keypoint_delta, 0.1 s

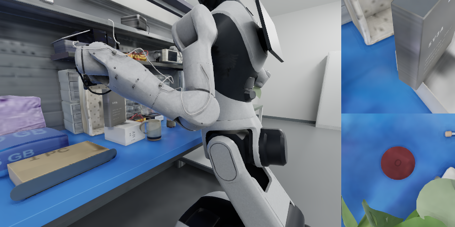R 181 -42 1251, -80 60 2, 3 1 100, 120. L -288 0 681, -35 24 90, 93 1 36, 120. Camera 298, 0 19 98, 100 0 0

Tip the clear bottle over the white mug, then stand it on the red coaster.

R500500500500500500500500500 L526518509517500495511503512
